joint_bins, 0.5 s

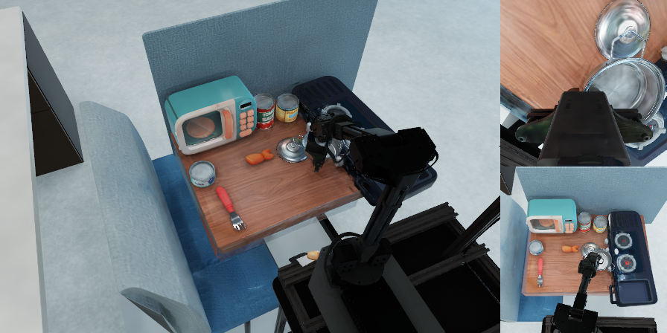R joints -9 -1 38 -5 42 -61, 270 -54 73, 15 -10 -98, 80 -57 18, 10. Camera -198 291 752, 58 -20 -78, -34 -94 0

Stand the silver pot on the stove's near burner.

79 138 107 149 137 42 0
